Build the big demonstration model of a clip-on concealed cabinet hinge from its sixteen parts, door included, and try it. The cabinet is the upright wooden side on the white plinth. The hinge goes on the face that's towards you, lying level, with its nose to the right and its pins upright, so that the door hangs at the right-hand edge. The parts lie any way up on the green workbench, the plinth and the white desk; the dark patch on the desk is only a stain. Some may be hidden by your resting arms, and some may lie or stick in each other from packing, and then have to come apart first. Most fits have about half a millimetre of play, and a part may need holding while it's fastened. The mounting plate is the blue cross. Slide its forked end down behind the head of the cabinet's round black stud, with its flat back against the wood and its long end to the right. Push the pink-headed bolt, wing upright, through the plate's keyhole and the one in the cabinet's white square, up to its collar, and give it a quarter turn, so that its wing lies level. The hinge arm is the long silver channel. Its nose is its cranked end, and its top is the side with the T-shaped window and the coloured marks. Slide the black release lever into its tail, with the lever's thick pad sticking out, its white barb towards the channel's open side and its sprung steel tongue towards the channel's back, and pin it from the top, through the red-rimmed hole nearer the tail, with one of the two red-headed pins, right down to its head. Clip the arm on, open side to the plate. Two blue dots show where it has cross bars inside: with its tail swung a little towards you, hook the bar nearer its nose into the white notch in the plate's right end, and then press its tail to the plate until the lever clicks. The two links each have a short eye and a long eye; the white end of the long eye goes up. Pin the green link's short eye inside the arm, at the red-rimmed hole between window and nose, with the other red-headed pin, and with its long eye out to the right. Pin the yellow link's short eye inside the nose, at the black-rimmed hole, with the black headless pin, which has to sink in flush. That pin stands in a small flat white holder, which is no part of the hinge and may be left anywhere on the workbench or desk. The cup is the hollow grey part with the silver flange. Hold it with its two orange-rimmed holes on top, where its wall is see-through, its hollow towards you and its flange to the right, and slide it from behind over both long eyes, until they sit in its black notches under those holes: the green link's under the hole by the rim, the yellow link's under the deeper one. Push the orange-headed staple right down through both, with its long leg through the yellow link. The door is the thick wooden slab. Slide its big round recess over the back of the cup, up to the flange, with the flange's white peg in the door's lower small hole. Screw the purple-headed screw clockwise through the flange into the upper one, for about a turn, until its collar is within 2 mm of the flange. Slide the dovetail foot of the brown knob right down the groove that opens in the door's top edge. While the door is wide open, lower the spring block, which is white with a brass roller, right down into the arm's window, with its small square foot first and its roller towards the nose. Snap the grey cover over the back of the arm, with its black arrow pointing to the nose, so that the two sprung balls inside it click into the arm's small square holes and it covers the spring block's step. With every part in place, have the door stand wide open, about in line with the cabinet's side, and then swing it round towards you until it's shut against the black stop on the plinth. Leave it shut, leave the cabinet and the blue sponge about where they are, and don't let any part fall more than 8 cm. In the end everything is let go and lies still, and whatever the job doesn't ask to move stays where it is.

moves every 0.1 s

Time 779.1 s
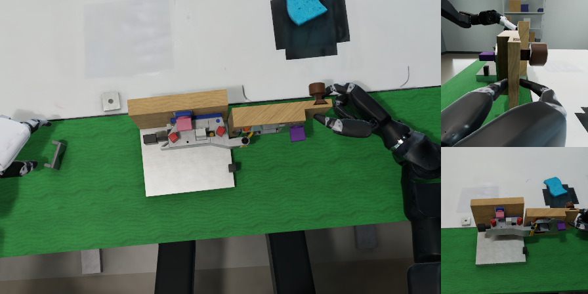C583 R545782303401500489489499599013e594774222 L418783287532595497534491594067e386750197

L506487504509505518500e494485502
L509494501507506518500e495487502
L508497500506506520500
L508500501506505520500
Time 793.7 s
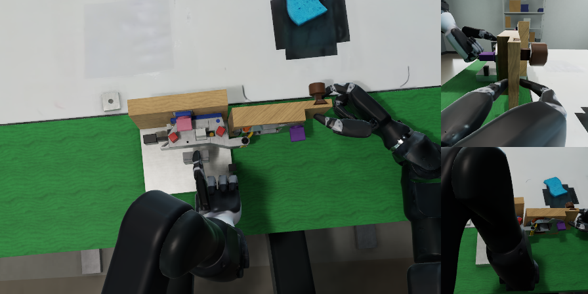C583 R545782303401500489489499599013e594774222 L490780281472499596500600501050e484691248

L498501506e510495495
L500498506
L501498506
L500500507
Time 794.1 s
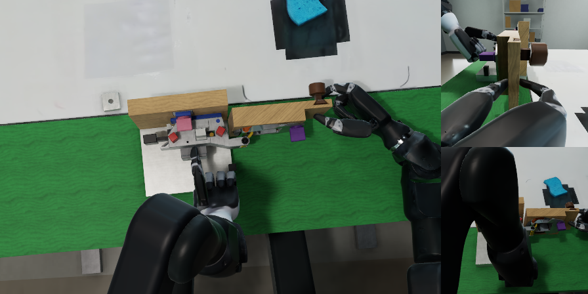C583 R545782303401500489489499599013e594774222 L490780283472499596500600501050e486690247

L499500506
L498500506
L498500507
L499499507
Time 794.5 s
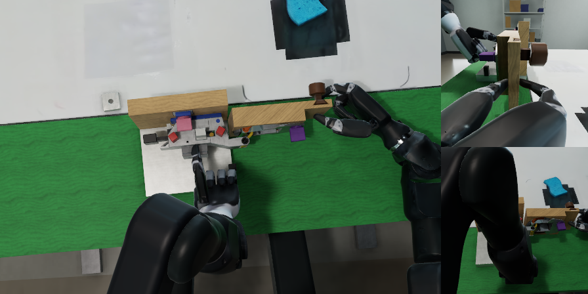C583 R545782303401500489489499599013e594774222 L490781283472500596499600499050e486690247

L500500500500500500490
hold
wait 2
L499499500
L500498499
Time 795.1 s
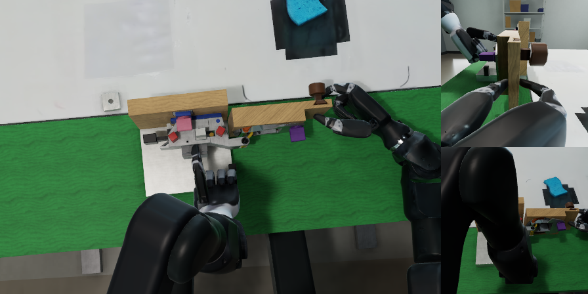C583 R545782303401500489489499599013e594774222 L490781283472500596499600500050e486690247

L499498499
L499497500
L499496500e504494496
L499496501e505494496
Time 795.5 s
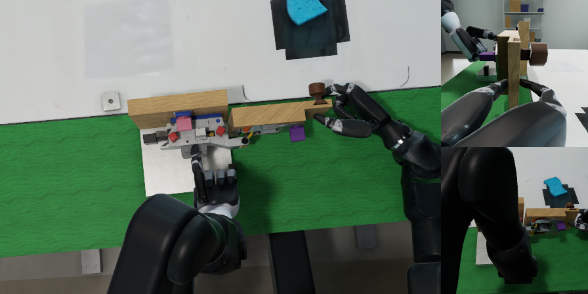C583 R545782303401500489489499599013e594774222 L490780283472500596500600500050e486689247

L499496501
L499496501
L499497501
L499498501
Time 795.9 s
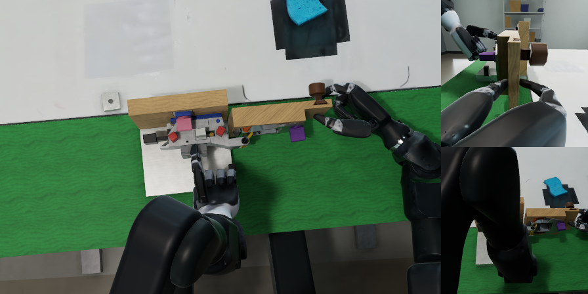C583 R545782303401500489489499599013e594774222 L490779283472500596500600500050e486688246

hold
hold
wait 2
L499500503
L499500505
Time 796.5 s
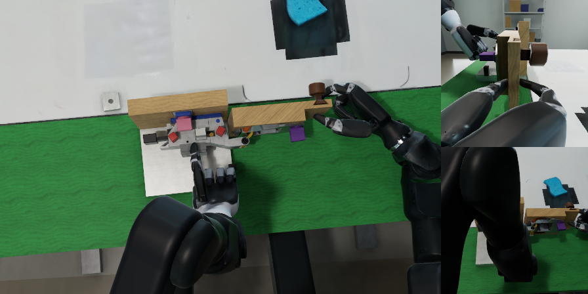C583 R545782303401500489489499599013e594774222 L490779284472500596499600500050e486687246

L499500507
L500500500
L500500500
hold
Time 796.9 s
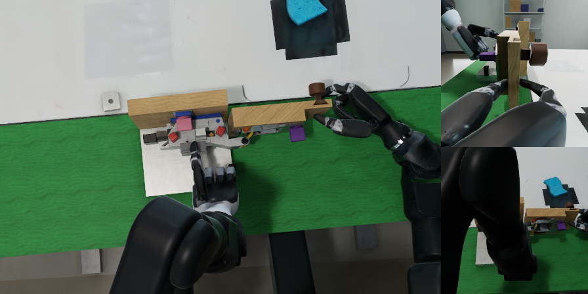C583 R545782303401500489489499599013e594774222 L490779284472500596499600500050e486687246

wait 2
L500501502
L499500504
L499500506
L499500508
L499500510
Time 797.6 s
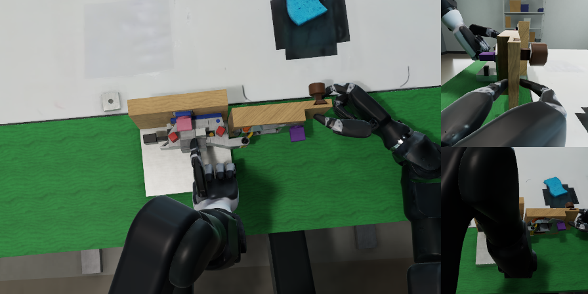C583 R545782303401500489489499599013e594774222 L489779286472500596499600500050e486687246

L498500507
L500500507
L500500500
hold
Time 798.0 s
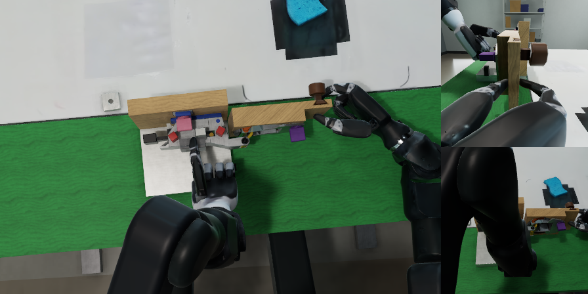C583 R545782303401500489489499599013e594774222 L489779286472500596499600500050e486687246

hold
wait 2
L500500499
L500500498
L500500496
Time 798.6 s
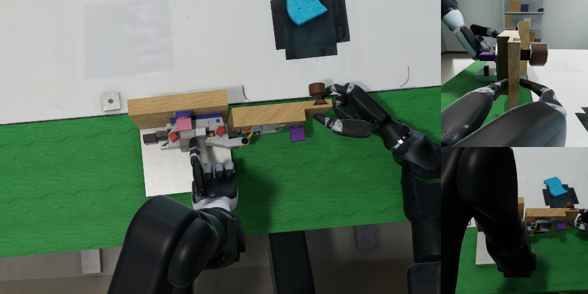C583 R545782303401500489489499599013e594774222 L489779286472500596500600500050e486687246

L500500496
L500500497
L500500497
L500500497
L500500497
L500500497
L499500497
L499500497
L499500498
L499500498
L499501499
L499501501
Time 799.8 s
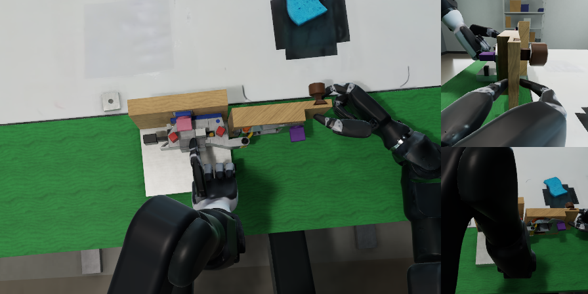C583 R545782303401500489489499599013e594774222 L489779286472499596500600501050e486688246

L499501501499500501523
L500501501499500501523
L500501501499500501518
L500500501499500500505
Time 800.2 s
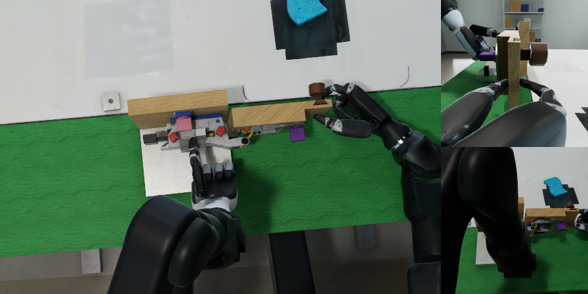C583 R545782303401500489489499599013e594774222 L489779286472500596499600500062e486687246

hold
hold
R500500500500499500540 L501500493
R500500500500499500540 L502500485
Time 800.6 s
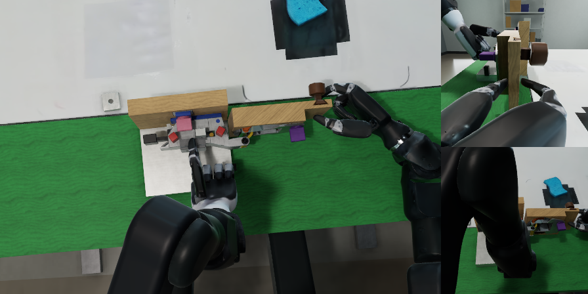C583 R546783303401500488488500599029e594774223 L488779285471500596499600500062e486687246

R500500500500500500530 L499500480500500500495
R499500500500500500510 L499499479500500500495
R500500500500500500505 L488496478501497503500
L478492477501495506500
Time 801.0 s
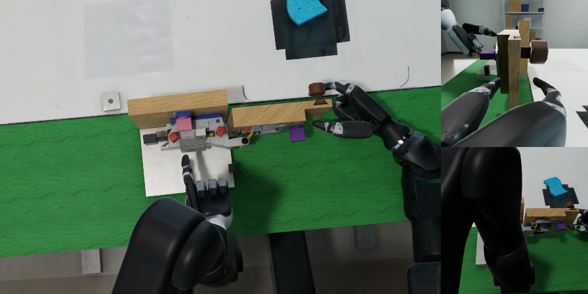C583 R546783303401500488488500599046e594774223 L485777277468498595496600501062e487687245

L482493483501496505500
R501500498 L480492485501496505500
R502500496 L475489485502495506500e493499502
R502500496 L476491486501496506500e492499503
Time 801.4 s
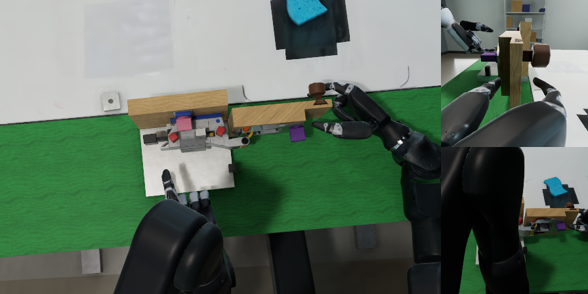C583 R545782302401500487487499599046e594774222 L476773271462492592488599503062e488686245

R504501496e498505495 L476492487500495505500
R505501496e499505494 L472490486500494506500
R501502495 L476491489500495504500
R499503494 L475491492501491503500
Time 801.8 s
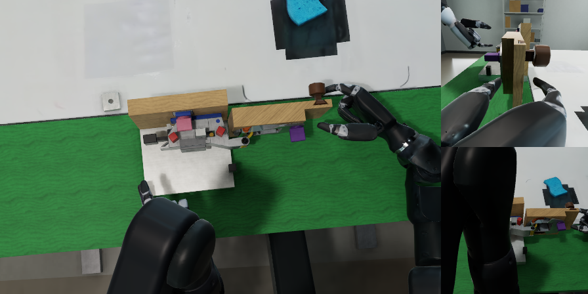C583 R547781302401500489489498599046e594775221 L467770266455490589481598502062e485685245

R501502495 L474491493502488502500
R501502496 L478492495502490501500
R502502496 L481494496503490500500
R501501497 L483495497504489500500
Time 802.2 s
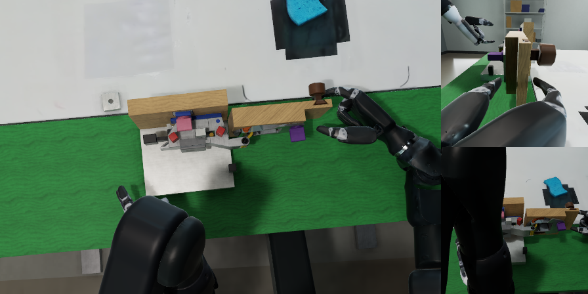C583 R547782300401500488488498599046e594776219 L458767264443486581479598502062e483684246

R501501497 L486496498504490500500
R502501498 L491497500503493500500
R502501499 L493498501503494500500
L493498500503494500500
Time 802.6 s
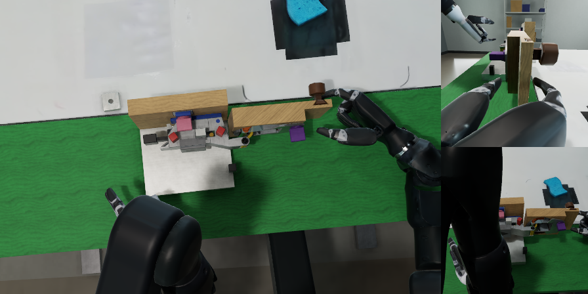C583 R547782300401500488488499599046e595776219 L454766263435483574478598503062e481683246

L493498500503493500500e492502503
L493499499502493500500e492502503
L494500499502494499500
L496500499502496499500
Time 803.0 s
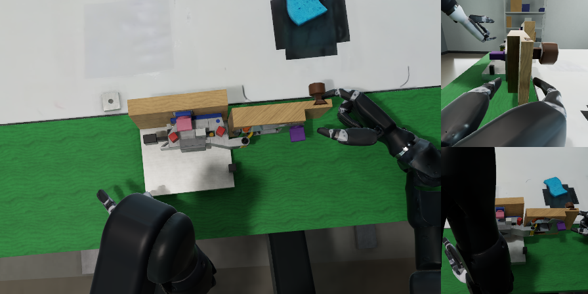C583 R547782300401500488488499599046e595776219 L451765263429480568477597505062e480684247

hold
hold
hold
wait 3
R500501495500502500500
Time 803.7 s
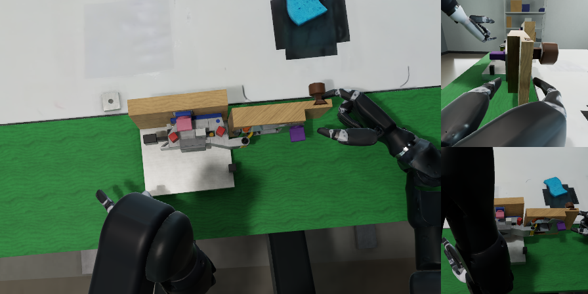C583 R547782300401500488488499599046e595777218 L451765263428480567478597505062e479684247

R500502491500503500500
R502504487500504500500
R503505486499505500500
R502505485499505500500
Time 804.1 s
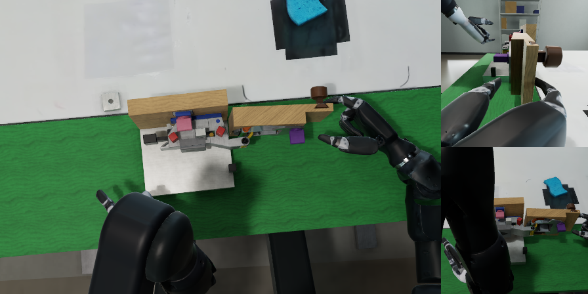C583 R548781296400499494494498600046e596780212 L451765263428480567478597505062e479684247

R501505484499505500500
R501506482499505500500
R501506481499505500500
R499507479499504500500
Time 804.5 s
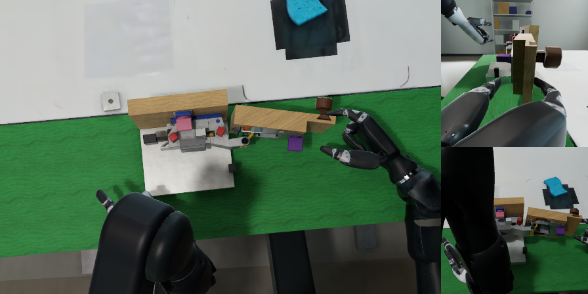C583 R549781290400498501501498600046e598783203 L451765263428480567478597505062e479684247

R498506479499504500500
R497506479499504500500
R496506479499504500500
R494506479499504500500
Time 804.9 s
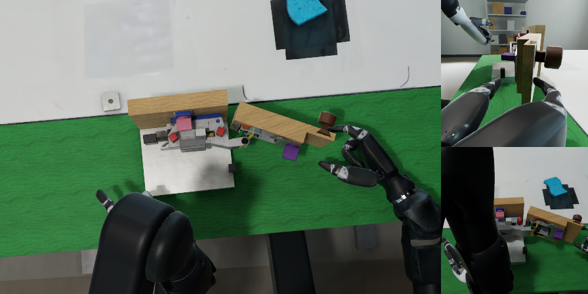C583 R549781283400498506506499600046e597786194 L451765263428480567478597505062e479684247

R493505478499503500500
R492505479499503501500
R492505482
R494505488e502501487
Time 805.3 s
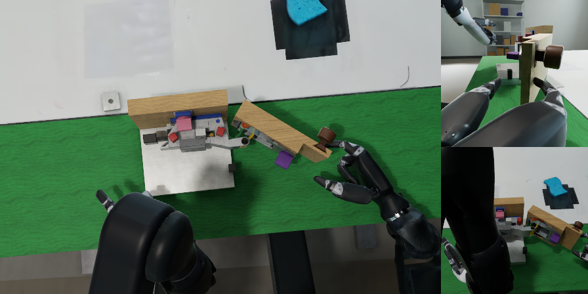C583 R546782277401497510510499600046e596788186 L451765263428480567478597505062e479684247

R494504490500501500500e503500489
R494503490
R495501491
R495501493501501500500
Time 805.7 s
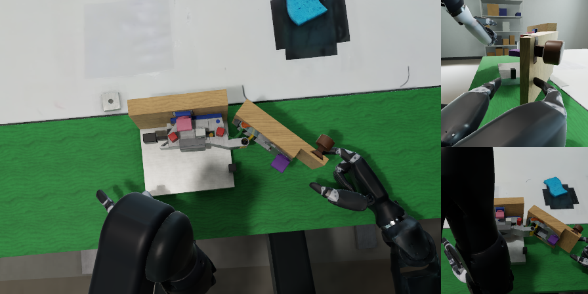C583 R545783274401497511511500599046e596788183 L451765263428480567478597505062e479684247

R494501494
R493501493
R492501492
R493501493
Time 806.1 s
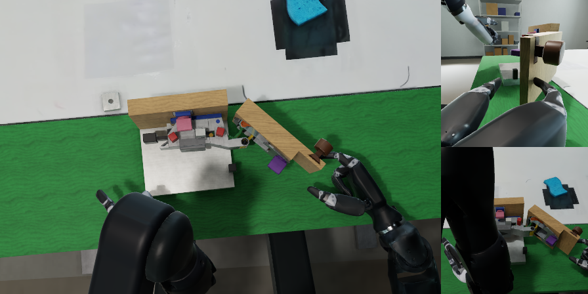C583 R544783272401497512512499599046e596789181 L451765263428480567478597505062e479684247

R495501496
R496501498e503499499
R497501499e503499500
R497501499
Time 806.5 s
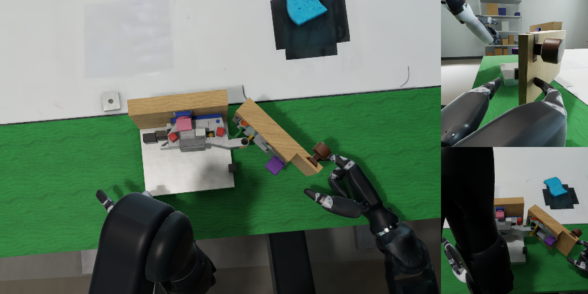C583 R542783272401497512512500599046e596789180 L451765263428480567478597505061e479684247

R499499500
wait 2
R497499497
R495499495501501500500
R494500495
R493501494
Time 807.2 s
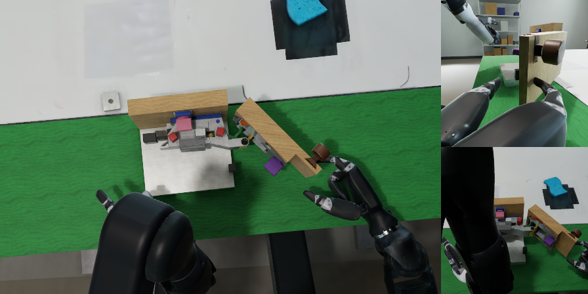C583 R542783271401497513513499599046e595789179 L451765263428480567478597505061e479684247

R491501494
R491501494
R491501494
R491500494e501500496
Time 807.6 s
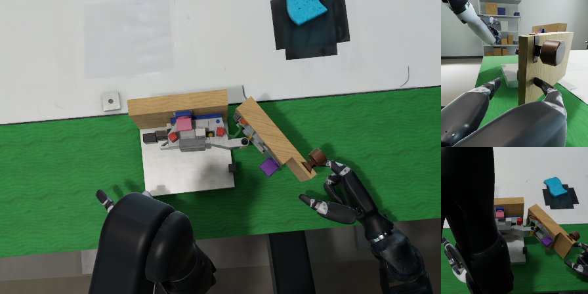C583 R540783269401497513513498599047e594790177 L451765263428480567478597505061e479684247

R492500494501500500500e502499497
R493500494
R495500496
R493500496
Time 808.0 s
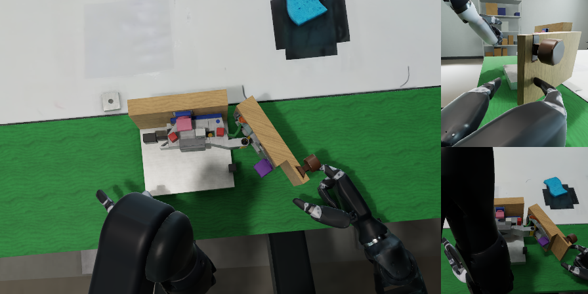C583 R537783267401497513513498599047e594790176 L451765263428480567478597505061e479684247

R493501496
R492501495
R492500495501500499500
R491500495
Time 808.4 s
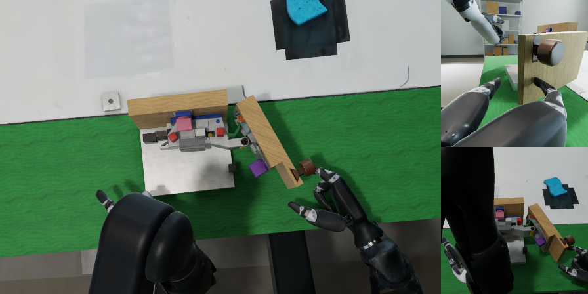C583 R535783266401498512512497599047e594790175 L451765263428480567478597505061e479684247

R492500496
R492500497e501499499
R492500497e502499499
R493500497
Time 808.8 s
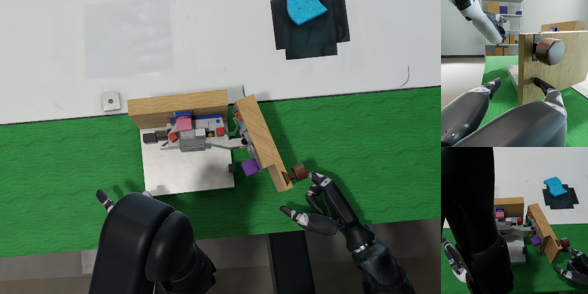C583 R531783264401498512512498599047e593790175 L451765263428480567478597505061e479684247

R495499498
R494500498
R493501497
R493500497
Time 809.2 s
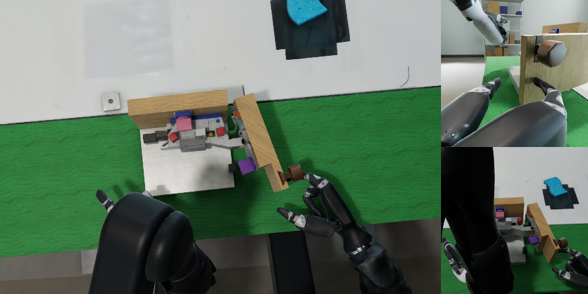C583 R530783263401498512512497599047e593790174 L451765263428480567478597505061e479684247

R493500497
R492501498501500499500e501500501
R493501498e502499501
R494500499
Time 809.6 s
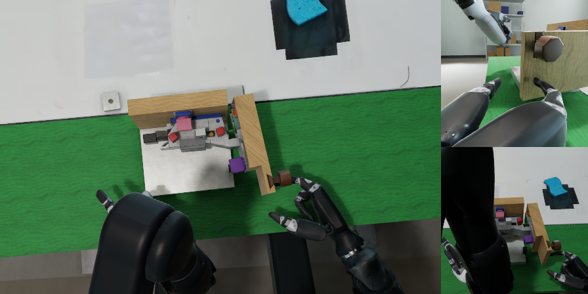C583 R526784261401498511511498599047e592791174 L451765263428480567478597505061e479684247

R496499500
R494500499
R493500498
R492499498
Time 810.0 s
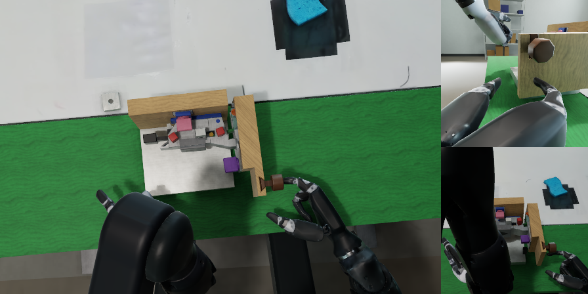C583 R525783261401498511511496599047e591791174 L451765263428480567478597505061e479684247

R493499499
R492500499e501500503
R492501499500500499500e502499503
R494500499
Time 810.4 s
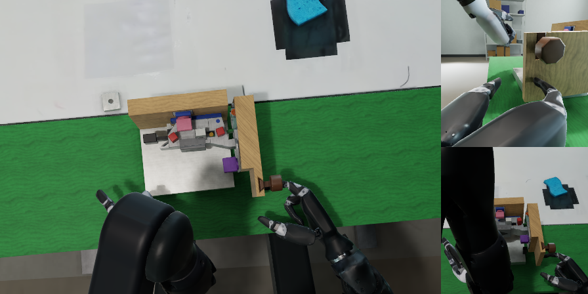C583 R521784260401498511511497599047e591791174 L451765263428480567478597505061e479684247

R495498501
R493499500
R493499499
R492499499501500499500
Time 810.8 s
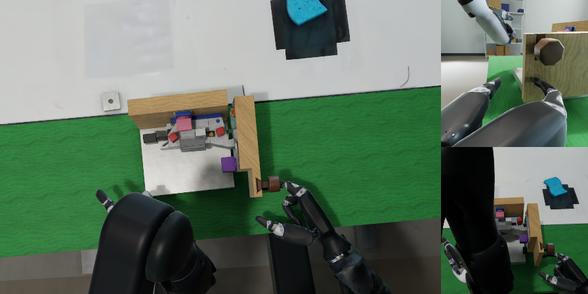C583 R520783259401499511511496599047e590791174 L451765263428480567478597505061e479684247

R491500499e500500504
R491500499e501500505
R500500500500500500500
R500500500
